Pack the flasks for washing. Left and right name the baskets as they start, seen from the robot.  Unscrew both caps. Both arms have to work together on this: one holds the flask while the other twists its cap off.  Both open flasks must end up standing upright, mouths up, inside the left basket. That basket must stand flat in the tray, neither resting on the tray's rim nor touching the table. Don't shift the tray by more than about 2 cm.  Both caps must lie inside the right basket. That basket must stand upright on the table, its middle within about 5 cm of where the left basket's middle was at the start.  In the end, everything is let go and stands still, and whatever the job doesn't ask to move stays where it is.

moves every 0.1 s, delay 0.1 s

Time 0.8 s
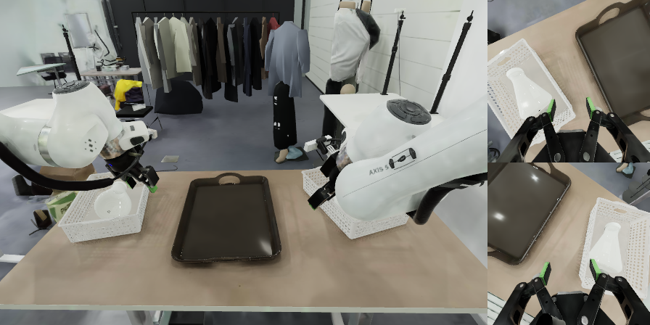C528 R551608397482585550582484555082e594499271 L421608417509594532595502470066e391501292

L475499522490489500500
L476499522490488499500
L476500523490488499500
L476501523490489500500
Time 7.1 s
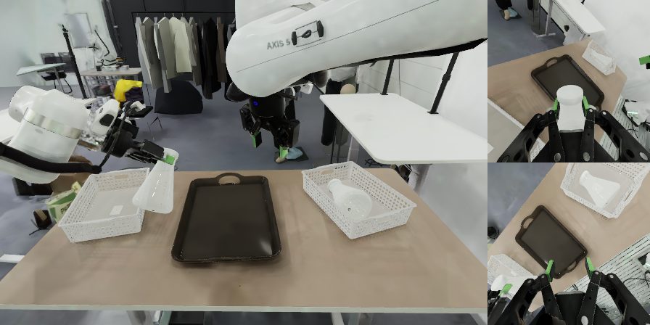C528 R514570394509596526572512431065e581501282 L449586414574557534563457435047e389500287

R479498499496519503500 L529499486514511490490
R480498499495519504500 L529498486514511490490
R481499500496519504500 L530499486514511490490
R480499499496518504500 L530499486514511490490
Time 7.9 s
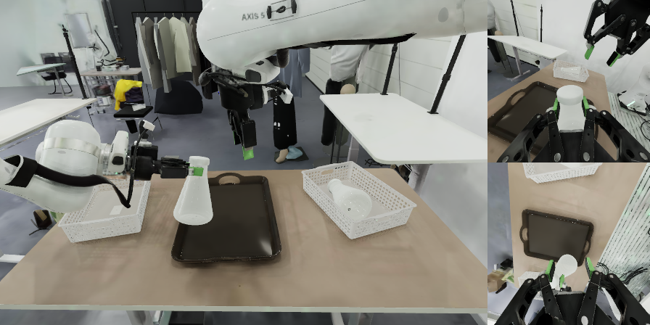C528 R497570393506599509522507403065e580507304 L474585401595521521526477406047e392501293

R482499499496516503500 L526499489512509491490
R489498500497511502500 L518499493508506494490
R491499500498509502500 L514499495507505496490
R492499500499509502500 L514498494507505496490
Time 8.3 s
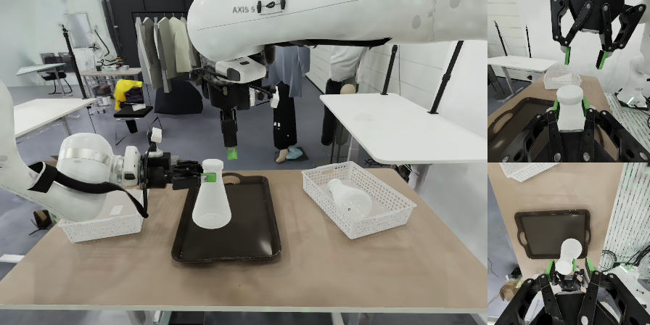C528 R492569394503600504504504400065e578510310 L482585397599510513514489402047e394502299

R490499498498508502500 L514500494506505495490
R491500500498506501500 L511501496504504496490
R494500500498505501500 L509499497504503497490
R496499500499503500500 L506499498503502499490
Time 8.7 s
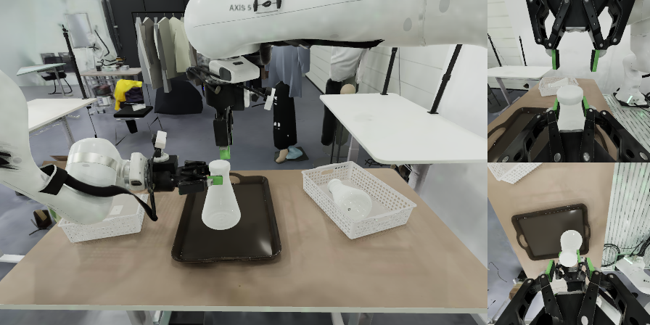C528 R488570393501600501494501400065e577511312 L486585395600503508508495400047e396503302

R497499499500503500500 L506500498502502499490
R496499500500504501500 L506499498502502498490
R495500500499504501500 L507500497503503498490
R495500500499504501500 L507501497503503498490
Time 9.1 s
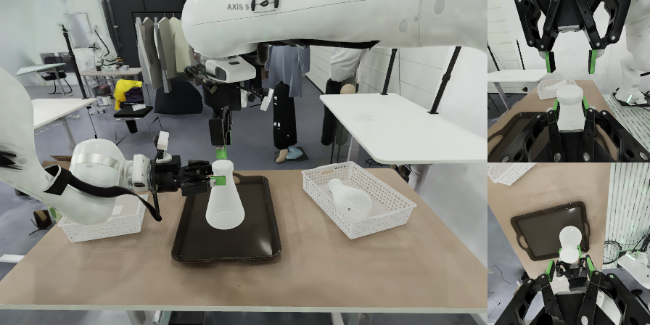C528 R487569393501600501489501401065e576512313 L488585393600501505505498400047e397504304

R497500500 L505499499502502499490
L503499500
hold
hold
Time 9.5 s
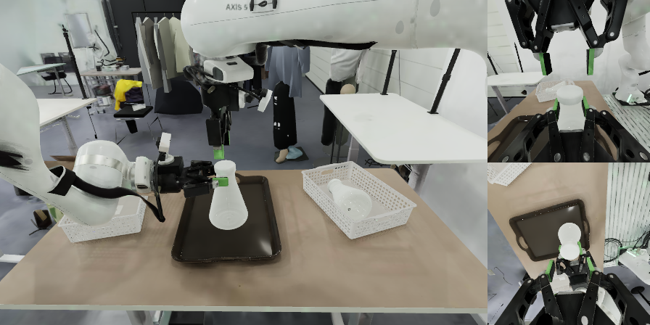C528 R486570393500600500487500401065e576512313 L489584393600500504504500400047e397504305

hold
R501505499
R501511499
R501518499
R502520500
R502517500
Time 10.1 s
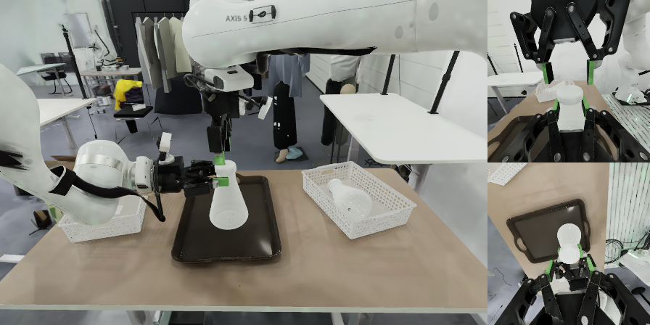C528 R487576393501600500487500401065e576512313 L490584393600500504504500400047e397504305

R501514500
R500508499500500501460
R500505499500500501460
R501501500500500500460
